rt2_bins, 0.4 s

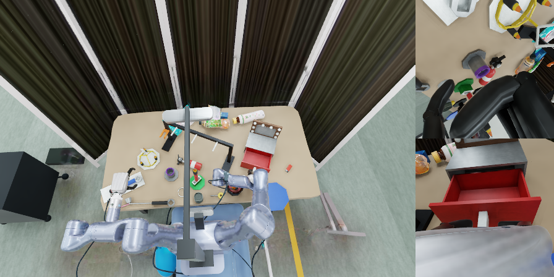R 340 -329 70, 83 -22 -51, -33 -94 -13, 36, tips -11 91 131, -25 116 151, -27 73 96, -43 81 86, -57 79 69. L 321 349 152, 42 -66 -62, 85 4 52, 75, tips 27 71 139, 43 134 148, 37 72 85, 53 78 76, 67 77 62. Camera -114 -38 1331, 48 -2 -88, -6 -100 -1

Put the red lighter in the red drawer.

0 117 113 137 96 151 165 144 128 128 128 128 128 128 128 128 128 128 128 128 128 128 128 120 96 116 161 127 85 65 128 128 128 128 128 128 128 128 128 128 128 128 128 128 128
